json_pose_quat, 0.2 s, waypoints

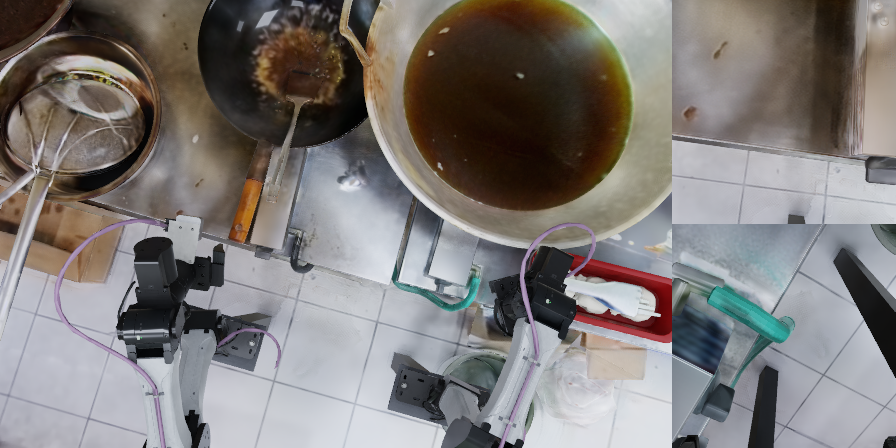R 219 -302 192, 1 0 -100, -87 -50 0, 52. L 165 295 282, 58 7 -81, 12 -99 0, 89. Camera 140 18 1384, 12 3 -99, 26 -96 0
{"right": {"position": [0.219, -0.302, 0.192], "rotation": [0.000, 0.866, -0.501, 0.003], "gripper": 0.052}, "left": {"position": [0.165, 0.295, 0.282], "rotation": [0.018, -0.951, -0.057, -0.304], "gripper": 0.089}}

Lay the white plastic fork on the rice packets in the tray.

{"right": {"position": [0.211, -0.298, 0.189], "rotation": [0.000, 0.869, -0.494, -0.003]}}
